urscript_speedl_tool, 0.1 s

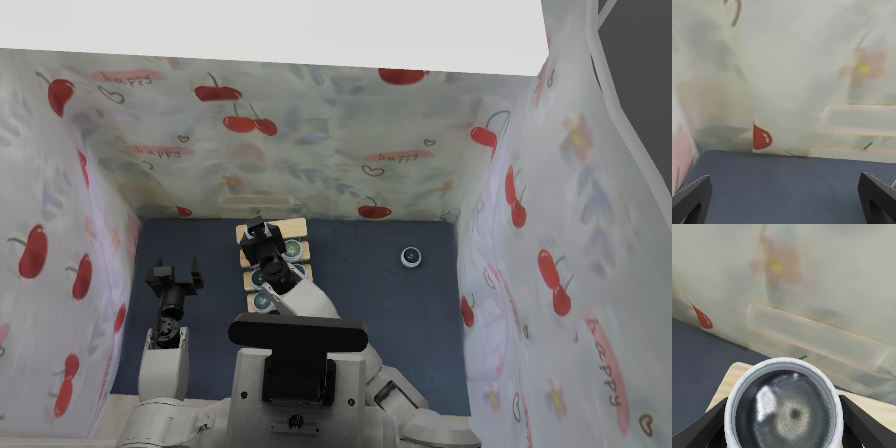R -204 1238 541, -37 47 80, 91 0 42, 63. L -410 1238 454, -7 20 98, 100 -1 8, 89. Camera 1486, 1 91 41, 100 -1 0

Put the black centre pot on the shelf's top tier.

speedl(in_tool([0.001, 0.004, 0.000, 0.00, 0.00, 0.00]), a=5) # right
rq_move(191) # right
speedl(in_tool([0.000, 0.000, 0.000, 0.00, 0.00, 0.00]), a=5) # left
rq_move(0) # left
